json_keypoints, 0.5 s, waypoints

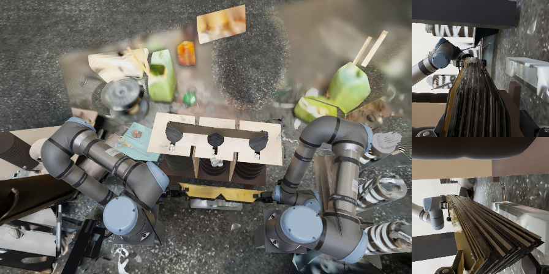R 199 -243 -285, -1 97 -23, -4 -23 -97, 66. L 211 126 -277, 1 -100 -8, -7 8 -99, 79. Camera -122 1 1061, 45 3 -89, 5 -100 -1
{"right": {"points": [199.6, -359.4, -258.1, 200.6, -232.8, -243.6, 196.9, -252.3, -327.1]}, "left": {"points": [209.5, 245.8, -267.7, 207.8, 130.0, -326.4, 214.7, 122.3, -227.9]}}

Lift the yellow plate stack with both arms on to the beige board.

{"right": {"points": [191.9, -362.5, -48.8, 198.5, -240.7, -54.3, 197.4, -251.2, -98.7]}, "left": {"points": [226.9, 239.2, -57.9, 222.4, 121.7, -96.1, 224.5, 117.4, -36.8]}}
